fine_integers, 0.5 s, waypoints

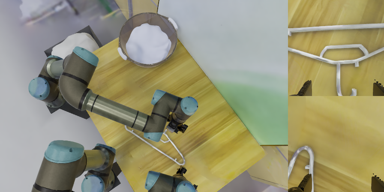R 366 -506 149, 0 0 -100, -91 -41 0, 87. L 506 -268 156, -23 -9 -97, -35 94 0, 88. Camera 335 -272 1276, 12 20 -97, 84 -55 -1
36562,-50637,14904,-26354,17085,-43,8737,50618,-26786,15556,5162,-28477,624,8760

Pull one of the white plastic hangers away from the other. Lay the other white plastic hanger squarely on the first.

done
